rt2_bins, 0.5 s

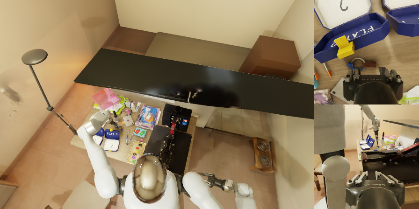R 89 -324 273, 42 80 -42, 89 -46 0, 23. L 604 379 42, 15 -9 -98, 47 88 -1, 52. Camera -101 -20 1455, 56 -2 -83, -2 -100 1

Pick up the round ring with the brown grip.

0 128 128 128 128 128 128 195 130 128 113 128 128 128 126
